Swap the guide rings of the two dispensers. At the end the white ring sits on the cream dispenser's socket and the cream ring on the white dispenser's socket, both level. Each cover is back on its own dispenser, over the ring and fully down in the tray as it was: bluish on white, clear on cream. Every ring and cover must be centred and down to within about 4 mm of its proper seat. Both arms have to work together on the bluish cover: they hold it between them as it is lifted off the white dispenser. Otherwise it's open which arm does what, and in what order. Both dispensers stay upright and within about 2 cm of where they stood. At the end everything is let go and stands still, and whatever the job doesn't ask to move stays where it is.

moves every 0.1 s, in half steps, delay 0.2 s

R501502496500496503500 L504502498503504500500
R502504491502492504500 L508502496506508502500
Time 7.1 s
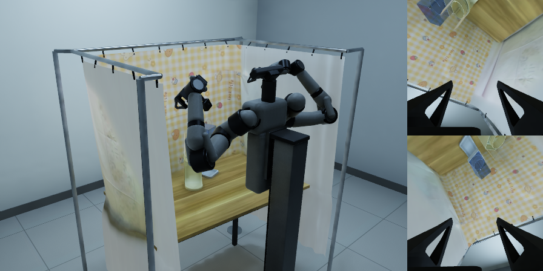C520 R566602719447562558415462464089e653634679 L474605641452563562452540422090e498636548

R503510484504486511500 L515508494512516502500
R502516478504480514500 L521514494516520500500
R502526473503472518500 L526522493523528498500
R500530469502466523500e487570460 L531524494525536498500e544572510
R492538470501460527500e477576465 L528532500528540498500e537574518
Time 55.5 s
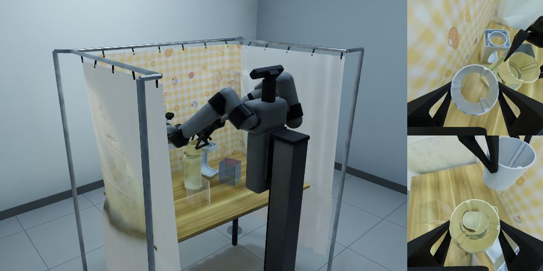C520 R487687716434571475465500594080e590604712 L454678720536571561586500450082e472634608

R563468615 L599516476
R544484625 L611516470
R519504605 L601518473
R505528572 L583522476
R491534529 L551526483
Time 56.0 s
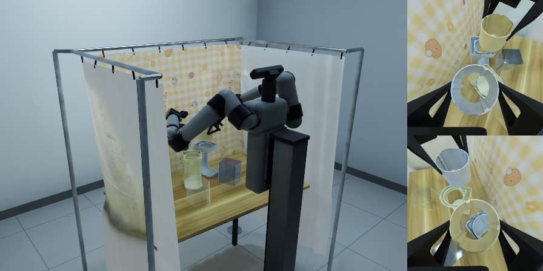C520 R502677745433571478468499595080e599598712 L475676718536570562586501449082e472637602

R488528508 L533528486e511526493
R491512498 L512520492e508518496
R497504497 L507512495
L501504498
R501502496
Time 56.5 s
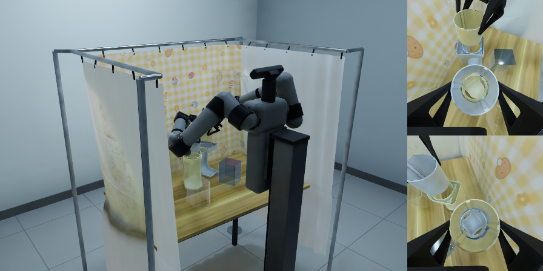C520 R501682752433571477467500595080e594604713 L485680714536571561586499450082e474641599

hold
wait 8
R501508498 L500506500
R501516498 L498512499
R504536498 L498530499
R504552501 L498548499
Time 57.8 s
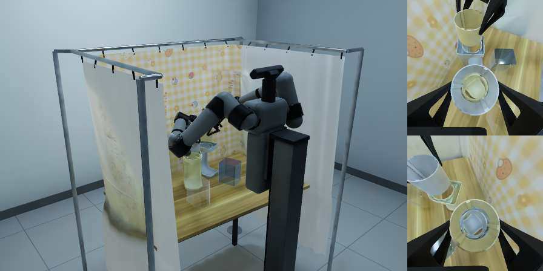C520 R501683752433570476466500594080e594604713 L485681714536571561587499450082e474642599

R503558503 L500560497
R499556504 L501558496
R495536506 L502538501
R495522506 L502524501
R496506507 L500510503
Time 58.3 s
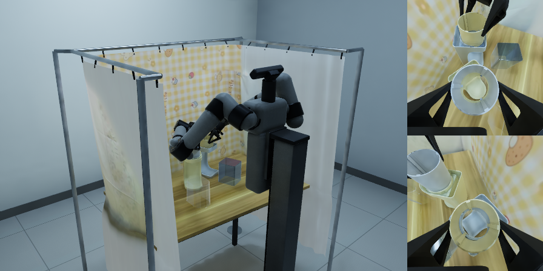C520 R503696750434571474465501594080e592611714 L484691714535571561587500450082e476645598

R497498510 L502504501
R499496510
R498496509
R498496509
R497496510
R498498512
R498498509
R498498509
R498498509
R498498509
R498498509
R499498507
R499498507
R499498507
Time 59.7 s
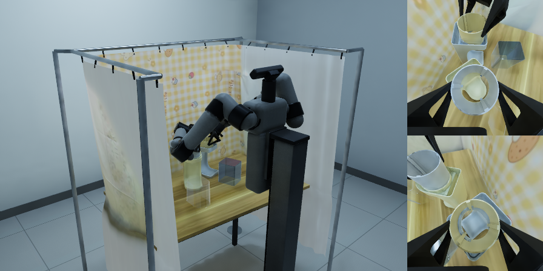C520 R502698750434571475465501594080e591613714 L484693714536571561587500450082e477646598

R499498507
R498498506
R498498506
R499498504
R500498506
R500498506
R500498506
R498498506
R498498506
R499498504
R499500507 L500502500
R499502510 L500506500
R499502507 L500508500
R499504502 L500508500
R498502499500500500514 L498504499499500502514
R500500500500500500510 L497500500499500502509
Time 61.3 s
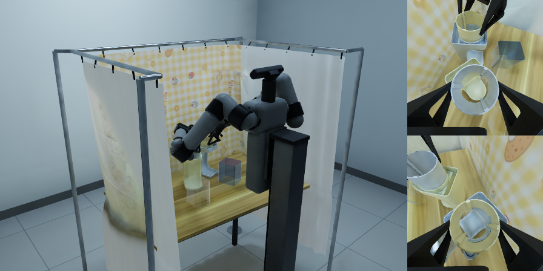C520 R502698752433571476466500594080e591613714 L485694714536571561587499450082e477647598

R500500500500500500508 L497500500500500503507
hold
hold
hold
R502498501 L497496497
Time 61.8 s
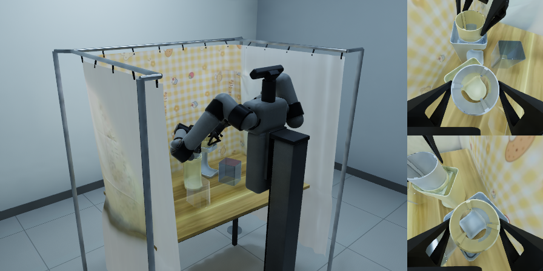C520 R502698752433571476466500594089e591613714 L485695714536571561587499450090e477647598

R503496503 L495494496
R509492505 L494490492
R512488505 L492486488
R515482507 L490484487
R516480508 L489480485
R516478506 L490480481
R519478505 L488478480
R523474506 L488476477
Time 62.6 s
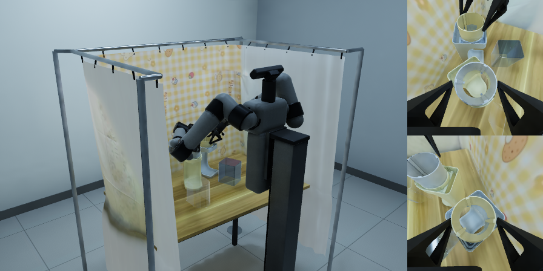C520 R505695753433571477467499594089e593611714 L483692712535571561586501450090e476645595

R526470509 L489474473
R524470509 L489476475
R522472508 L491482477
R516480503 L497488482
R510488501 L499490486
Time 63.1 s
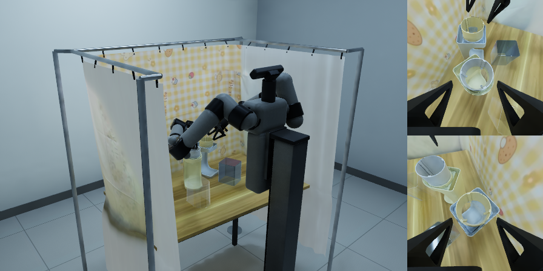C520 R510690755433571477467499594089e597607714 L480686707534571562587501450090e474641591

R504494498 L502494491
R501496496 L501498493
R500496497 L503498497
R500496497 L503498497
R500496500 L503498497
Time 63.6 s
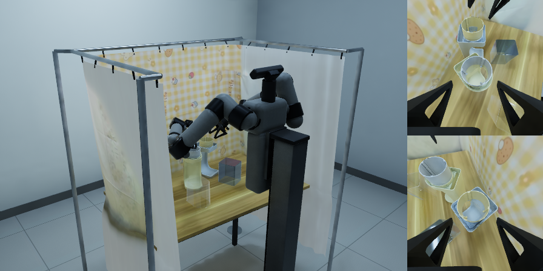C520 R511688756433571477466499594089e599606714 L479685705534571561587501450090e474639589

L503498497
L503498497
L503498497
hold
hold
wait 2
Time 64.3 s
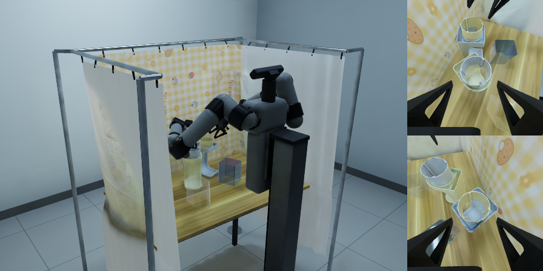C520 R511688755433571476466500594089e599605714 L479684705535571561587500450090e473639589

hold
R505492497 L506498492
R510486498 L512496486
R531488494504496501500 L532496487
R552494491507492501500 L550496490
R573516491516480500500 L584496500
R582528493524470502500 L604504504497502500500
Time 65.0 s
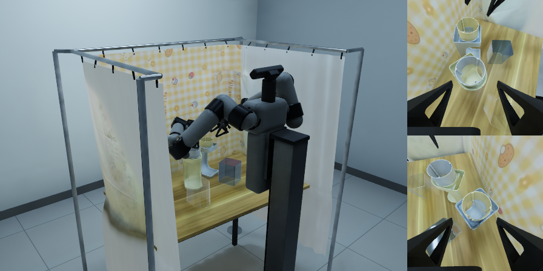C520 R515685754433570475464499593089e602603713 L484683703535571561586500450090e474640588

R577538489527462505489 L616514514496504499489
R575552485529460503489 L619518524497504503489
R573558488529460503481 L607538527498502506482
R569556490530460504488 L601550529498504506488
R566560490527466505485 L573572525499502504485
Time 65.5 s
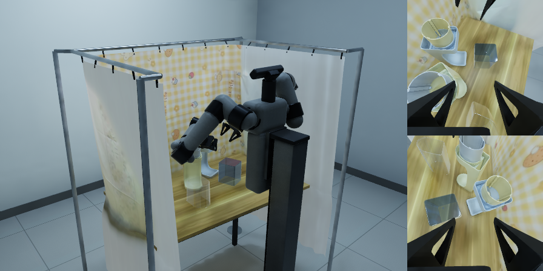C520 R533692750439574471437477574075e610604712 L511688703537574556585497448075e478648593

R563564487525468505492 L554590519499500504492
R550564487513482503495 L531584513500498503495
R536560488504494501500 L521568510
R512542486 L508542509
R502530491 L501530508
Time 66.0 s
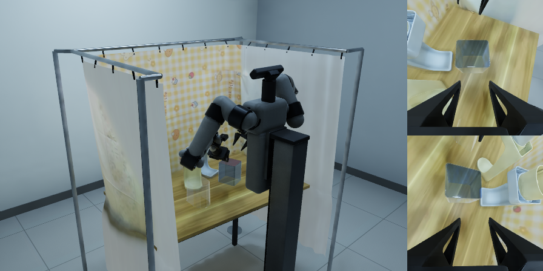C520 R550706748446579471421464550057e610611712 L527707706537576553584497446057e486658601

R496514499 L502512507
R496506502 L500504506
R496502502 L500500506
R496502502 L500500506
R496502499 L500500506
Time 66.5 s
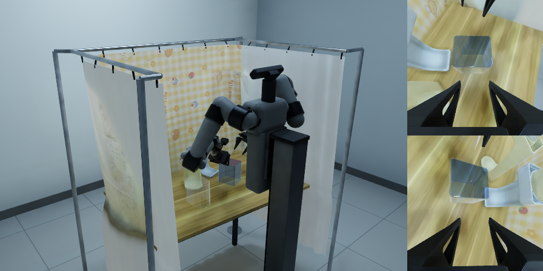C520 R551711747445578470421464549057e610614713 L527712707536576553585497447057e487660601

R496502499
R497502500
R496502502
R497504500
R496502499
